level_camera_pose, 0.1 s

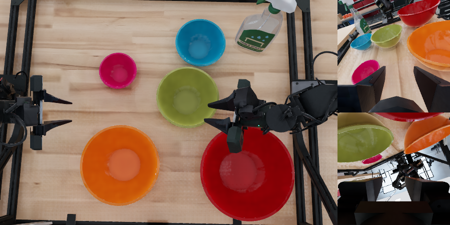R 111 741 133, -91 39 13, -28 -36 -89, 43. L -264 771 142, 92 39 7, -6 30 -95, 43. Camera 929, 1 98 18, 100 -1 0
R528685283409539513472464411043 L434693286592539507494530405043

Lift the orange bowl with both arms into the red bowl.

R518689279424564509454457422036 L434693273587548490467543416036
